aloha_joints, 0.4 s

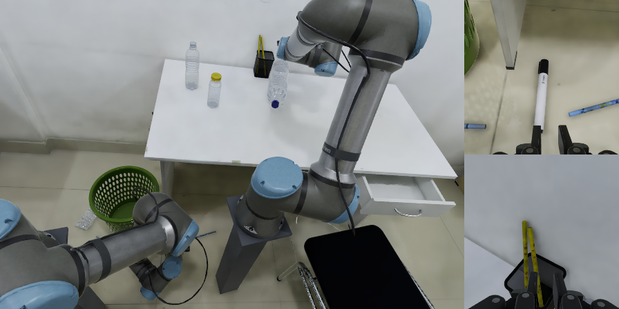R joints -117 -121 -99 -7 126 -28, 672 -615 913, 78 26 -57, 29 -96 -5, 18. L joints -149 -217 -68 44 116 -43, 219 -90 97, 62 -17 -76, -19 -98 6, 19. Camera -332 0 1478, 58 -29 -76, -28 -95 15
[-2.605, -3.782, -1.179, 0.763, 2.028, -0.753, 0.22, -2.037, -2.109, -1.734, -0.119, 2.192, -0.486, 0.20]

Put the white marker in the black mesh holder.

[-2.426, -3.896, -0.877, 0.647, 1.933, -0.474, 0.21, -2.037, -2.109, -1.734, -0.119, 2.192, -0.486, 0.20]
